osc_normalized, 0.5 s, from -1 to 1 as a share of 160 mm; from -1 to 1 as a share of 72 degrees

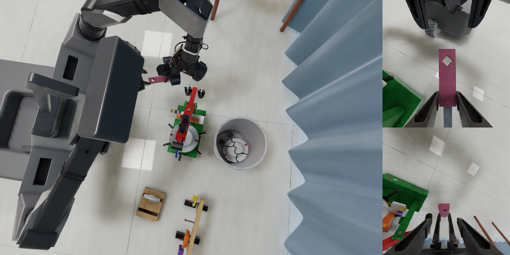R 139 208 329, 32 31 -89, -45 88 14, 43. L 199 248 258, -47 -10 -88, -45 88 14, 26. Camera 365 -89 1080, -2 16 -99, 99 15 0

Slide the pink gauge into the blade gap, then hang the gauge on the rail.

[0.049, 0.033, -0.156, 0.007, -0.001, -0.001, 0.07, 0.000, 0.000, 0.000, 0.000, 0.000, 0.000, 1.00]
